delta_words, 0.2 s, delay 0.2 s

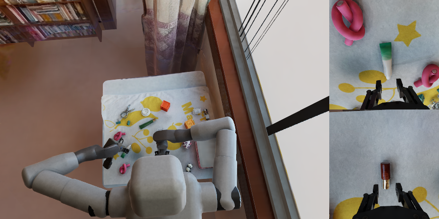R -22 1224 182, -2 98 -19, -100 -3 -4, 33. L -258 1217 233, 9 98 15, -84 0 54, 30. Camera 1282, 0 92 38, 100 0 0

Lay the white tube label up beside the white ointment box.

R up 1 tipaway 0 open 1 L right 2 down 28 away 4 close 1
